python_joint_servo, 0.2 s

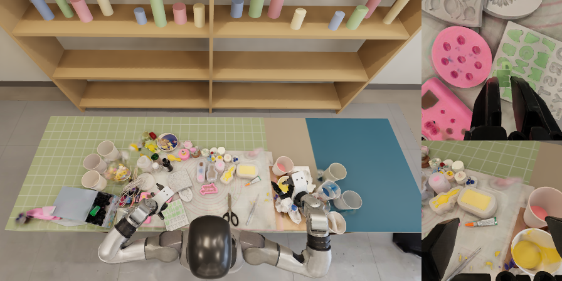R joints 39 -80 -78 -18 85 67 29, 232 -279 210, 73 31 -61, 35 -93 -5, 81. L joints 32 88 47 -47 -75 71 -23, 154 202 62, 22 -27 -94, -73 -68 3, 11. Camera -11 6 1024, 45 0 -89, 1 -100 1
right.servo_j([0.679, -1.404, -1.360, -0.306, 1.484, 1.164, 0.504])
right.gripper.move(0.081)
left.servo_j([0.565, 1.540, 0.823, -0.823, -1.310, 1.245, -0.399])
left.gripper.move(0.011)

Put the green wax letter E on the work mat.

left.servo_j([0.442, 1.475, 0.657, -0.799, -1.326, 1.212, -0.369])
left.gripper.move(0.004)
